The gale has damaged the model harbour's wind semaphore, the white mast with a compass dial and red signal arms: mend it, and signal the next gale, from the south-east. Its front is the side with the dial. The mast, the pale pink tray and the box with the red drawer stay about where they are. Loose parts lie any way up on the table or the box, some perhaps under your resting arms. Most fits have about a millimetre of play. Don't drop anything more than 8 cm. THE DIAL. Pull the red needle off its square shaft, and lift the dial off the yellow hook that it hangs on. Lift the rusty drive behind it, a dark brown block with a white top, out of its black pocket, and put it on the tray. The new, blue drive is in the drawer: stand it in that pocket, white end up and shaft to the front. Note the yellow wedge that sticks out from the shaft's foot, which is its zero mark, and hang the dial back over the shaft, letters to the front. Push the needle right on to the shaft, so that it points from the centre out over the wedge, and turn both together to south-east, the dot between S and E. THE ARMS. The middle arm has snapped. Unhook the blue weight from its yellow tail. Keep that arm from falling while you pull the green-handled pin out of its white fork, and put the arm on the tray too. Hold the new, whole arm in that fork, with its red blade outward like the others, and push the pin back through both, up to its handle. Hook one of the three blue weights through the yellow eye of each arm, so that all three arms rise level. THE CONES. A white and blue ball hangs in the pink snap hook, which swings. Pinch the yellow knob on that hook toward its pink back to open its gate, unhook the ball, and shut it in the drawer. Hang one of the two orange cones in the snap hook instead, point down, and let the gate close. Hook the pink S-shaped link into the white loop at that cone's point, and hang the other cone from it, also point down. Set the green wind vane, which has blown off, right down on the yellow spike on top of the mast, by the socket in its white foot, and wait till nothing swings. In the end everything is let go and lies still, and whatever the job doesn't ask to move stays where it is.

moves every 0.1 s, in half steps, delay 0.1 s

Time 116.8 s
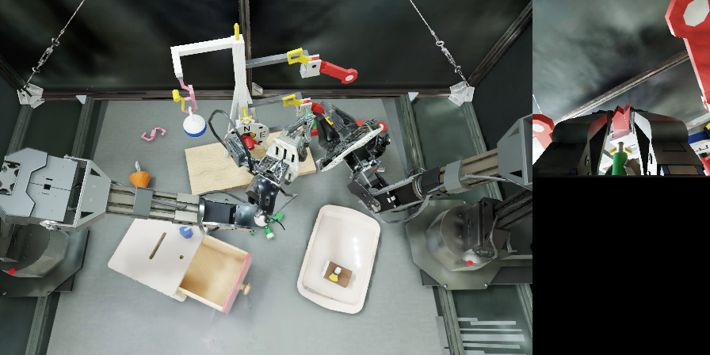C565 R529650361451482585554417513017 L524645350544499590500600501016

L505500481
L504500478
L505502476
L505502476
L503500480
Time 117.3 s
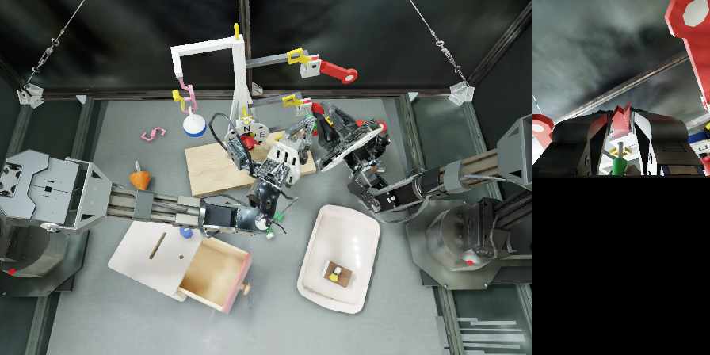C565 R529650361451482585554417513017 L524644348543499590501600501016

L505502481
L506500479
L507500478
L505502476
L505500481
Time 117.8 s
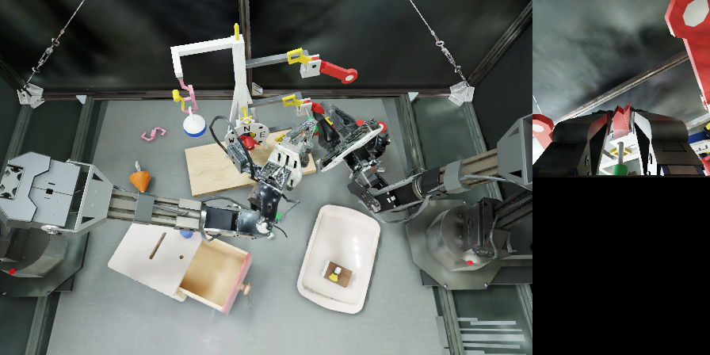C565 R529650361451482585554417513017 L525645346544500590500600500016

L502498487
L502494491
L500494493
L500492493
L501494496
L501494496
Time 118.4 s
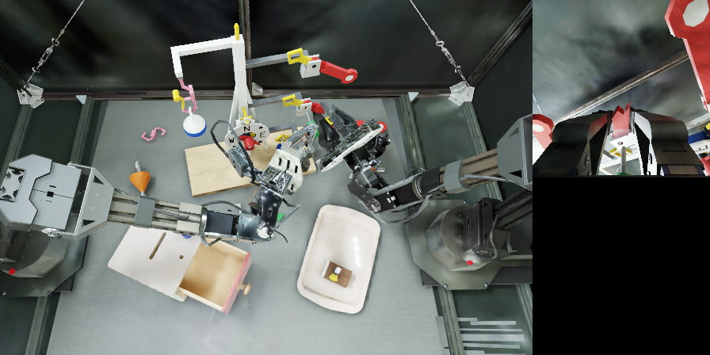C565 R529650361451482585554417513017 L525645345544500590500600500016

L501496498
L501496498
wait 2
R506490499504500488490 L493486480
R510480500507498478490 L487472458500500497490
R509472502509496469490 L476462439497502498490
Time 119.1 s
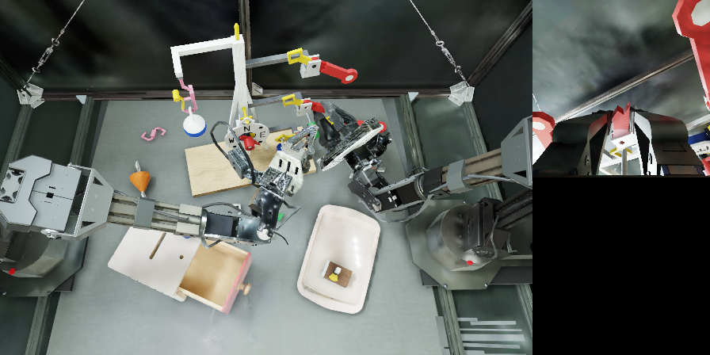C565 R529648361450482585549413511017 L525644342543500590500600500016

R506474502508496466490 L466458432
R503478500507496465490 L454454425497506500490
R504480501505496466490 L445452418498506503490
R501476498505496466490 L437446404498510503490
R500472497507498465490 L432444395498514503490
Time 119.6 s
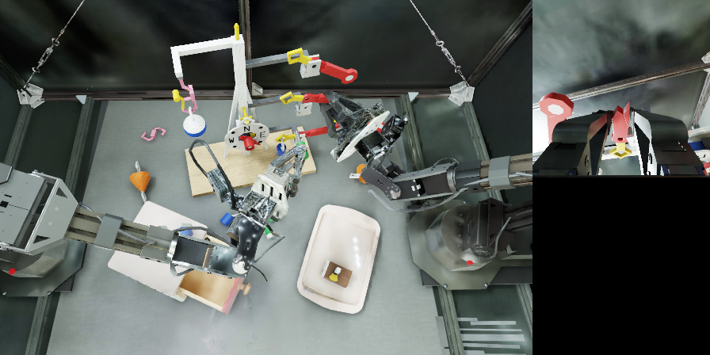C565 R530642362445491583523403505017 L516634324548502588499600498016

R505478481503498472490 L430444391499518502490
R513490470500498480490 L429444395499520502490
R513510457485496496490 L429446395500524500490
R510530450472496507490 L429448395500528500490
R506554446452500516490 L432452398503532500490
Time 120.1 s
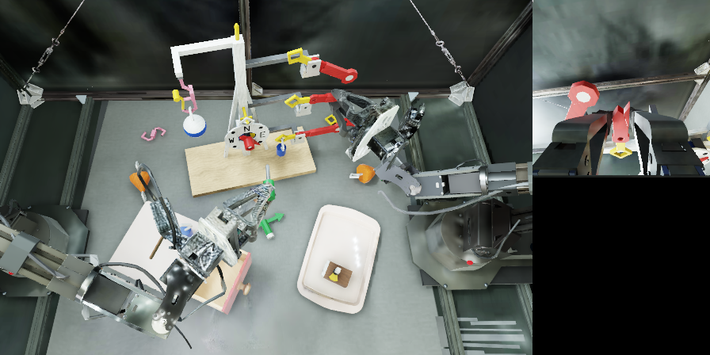C565 R534639357445500583514402510017 L501620299562503578500600497016

R500570440436502524490 L435456403504532501490
R506592426416510531490 L448466413504530501490
R511610413402516533490 L458474420506528499490
R516620397397524527490 L476490452504518501490
R520624387396532521490 L491500478504508501490
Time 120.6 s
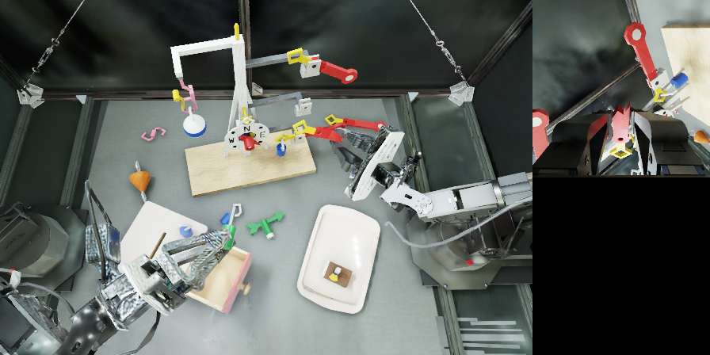C565 R537658341449539577540432561017 L489610280578501563501600498016

R526616379401540515490 L501510498
R531610373406544509490 L500510503
R536600374416544501490 L503512502
R539592376424544497490 L503512502
R536578389438542493490 L502508501
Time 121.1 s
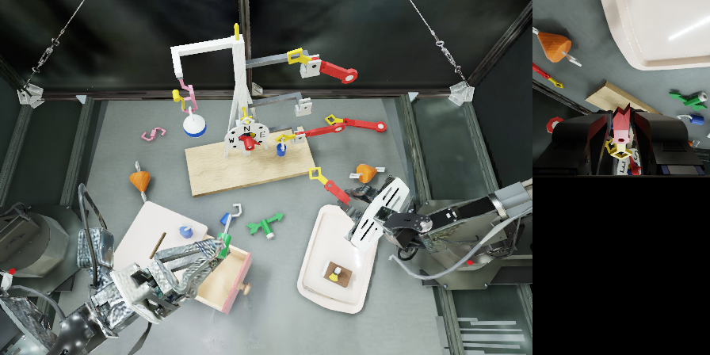C565 R545681316466580549568485571017 L489611280578500562501600499016

R534566400447538490490 L503508502
R532562419460530490490 L503504502
R532562431467526490490 L502506501
R521566459479516494490 L502504501
R516572479491508496490
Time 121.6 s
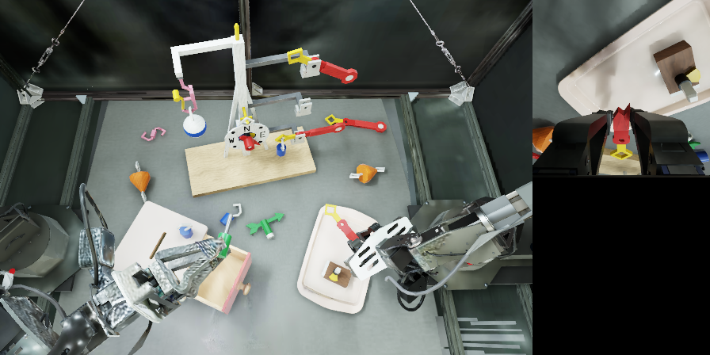C565 R551694301480594529583500556017 L489611280578500563500600500016

R506558489
R499540492498500499490
R499524494
R505516496
R508510499
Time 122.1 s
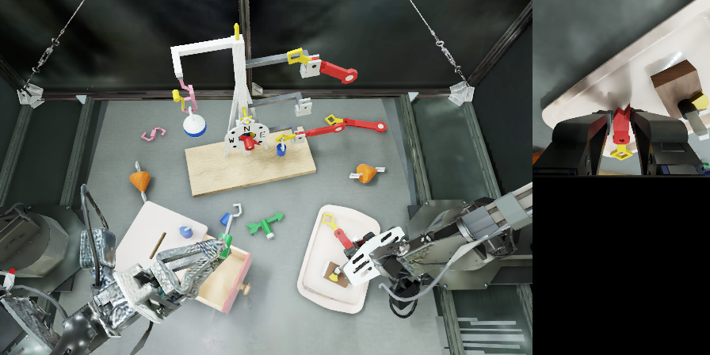C565 R550701299480594528583500556017 L489611280578500563500600500016

R508510499
R508510499
R508508499
R507506498
R504504498
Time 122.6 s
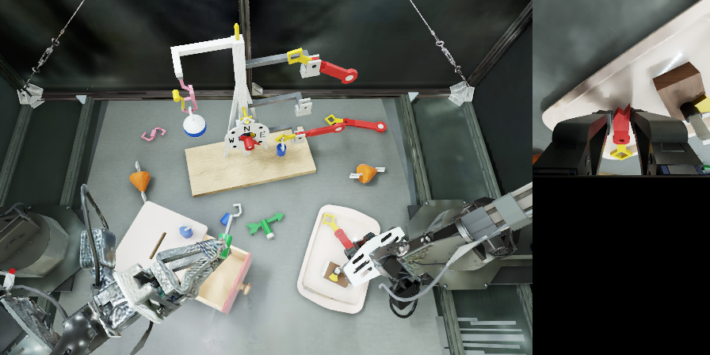C565 R551702300481594528583500555017 L489611280578500563500600500016

R502504497
hold
hold
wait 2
R500500500500500500514
R500500500500500500512
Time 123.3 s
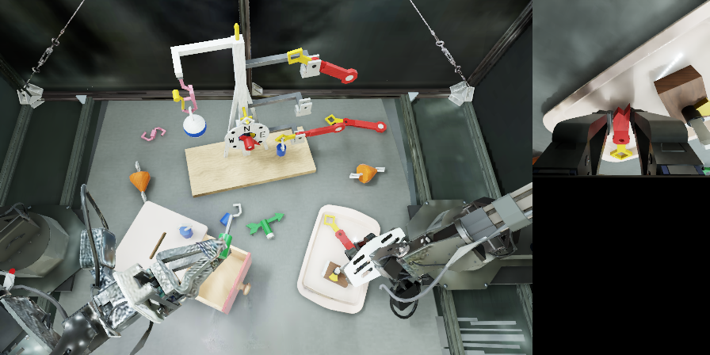C565 R551702299481594528583500555019 L489611280578500563500600500016

R500498500502500501508
hold
hold
hold
R496494499499498502500
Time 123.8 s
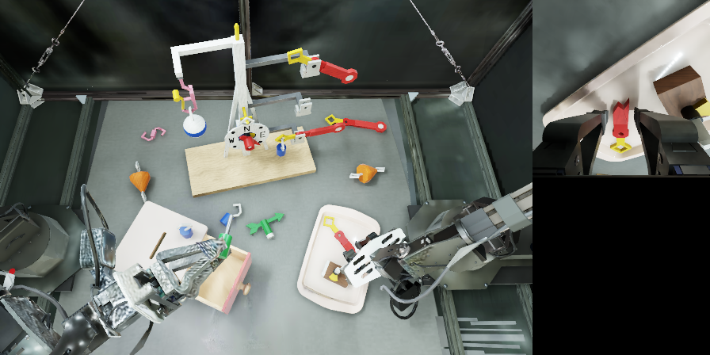C565 R551702299481594529583500555027 L489611280578500563500600500016

R489490494496498505500
R494466488
R503444482
R507436490497508500510
R506438499497516498510
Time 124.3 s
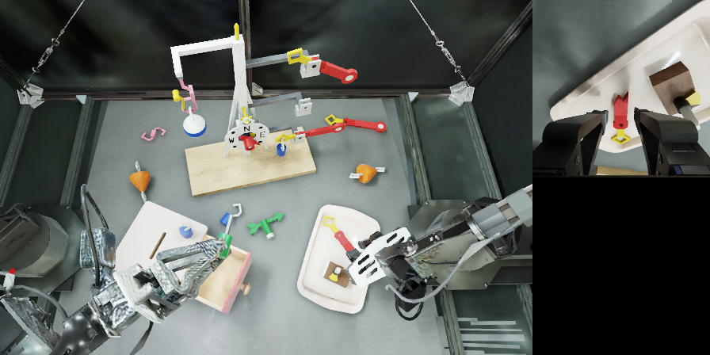C565 R552695298480594528584502555032 L489611280578500563500600500016

R508460536492540491506
R508480566488560486500
R508486599482582487500
R511486614480592490500
R514484624476596495500
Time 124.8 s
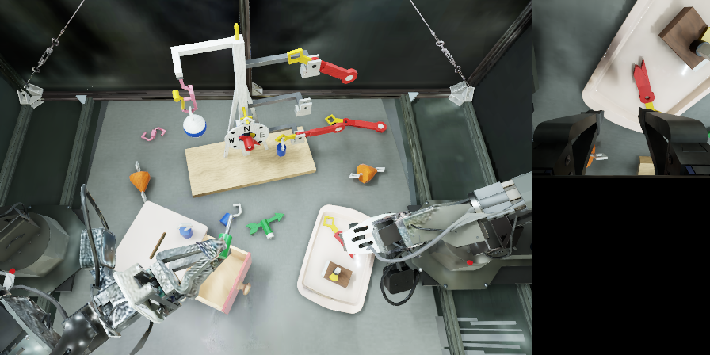C565 R556690313502597523599496510037 L489611280578500563500600500016

R516482628474596501500
R516480631473596512500
R517480633474596518500
R519482640475598529500
R523486645477598537500
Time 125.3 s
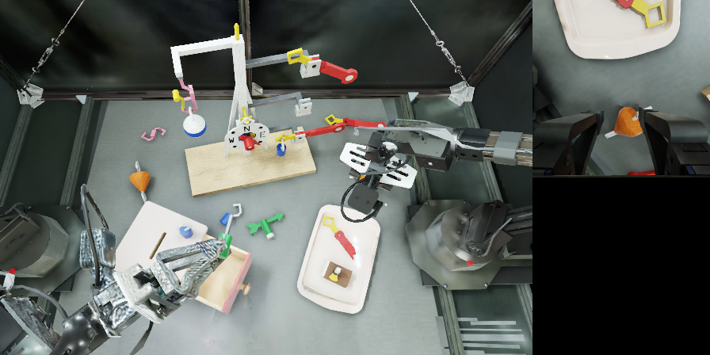C565 R563688341504600498580496441037 L489611280578500563500600500016

R529496653481600548500
R533502658483600555500
R538506655488600559500
R540508649491598561500
R536508621493588555500
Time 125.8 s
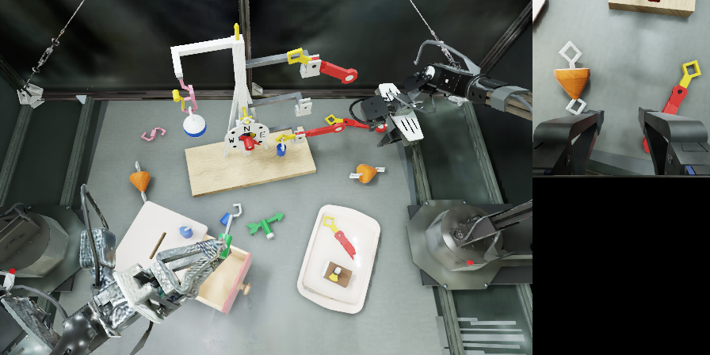C565 R571691371461592496517503402037 L489611280578500563500600500016

R534506601494578548500
R517500563497548530500
R507496533500522513500
R499492514504506505500
R498492509
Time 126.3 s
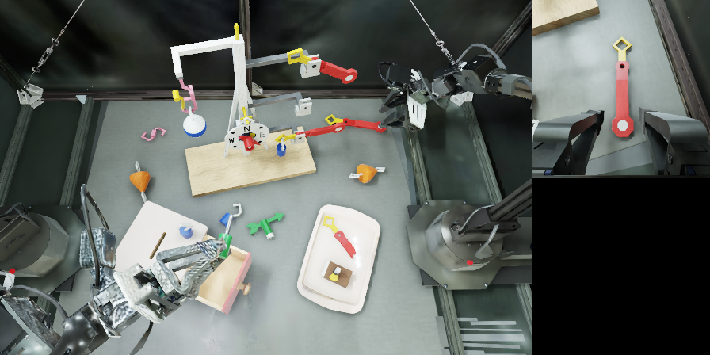C565 R576693383444583509483499402037 L489611280578500563500600500016

R498492509
R501492508
R500494507
R500494507
R501494506
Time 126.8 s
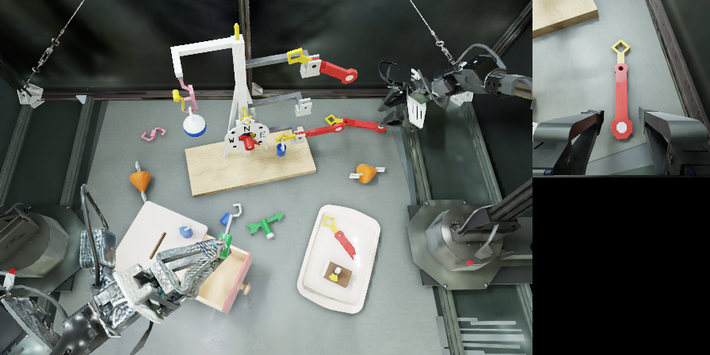C565 R575693383444582509483499402037 L489611280578500563500600500016

R501494506
R500496503
R502498501
R502498501
R502496504
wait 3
